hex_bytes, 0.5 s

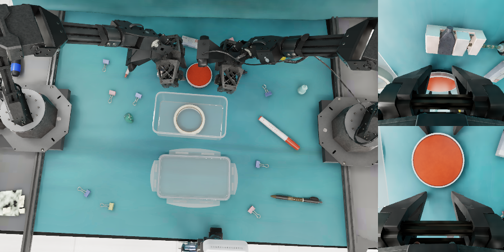R 83 955 397, -35 93 2, 8 1 100, 41. L -26 954 409, 36 93 -3, 8 0 100, 36. Camera 969, 0 97 24, 100 0 0

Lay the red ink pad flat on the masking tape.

8A57F38368008008005ED75E7E28318008008006CD
